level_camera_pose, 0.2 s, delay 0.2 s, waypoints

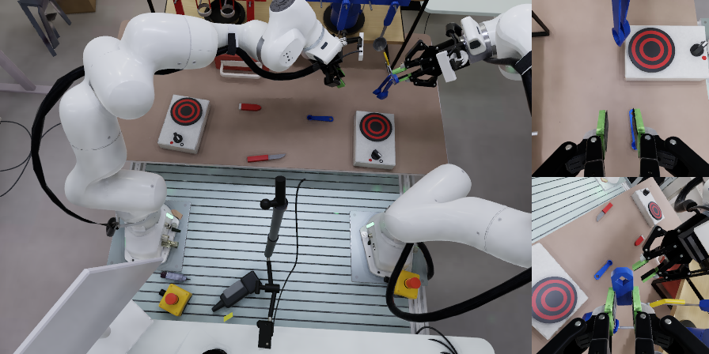R 375 850 635, -85 52 -10, -47 -64 60, 21. L 237 945 691, 57 82 -4, -6 -1 -100, 32. Camera 1130, 1 93 36, 100 -1 0
R594712409415552490453436560021 L559736423557582496494499400032

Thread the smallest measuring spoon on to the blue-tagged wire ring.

R594712409415552489453436560000 L547746420527596498495500400031
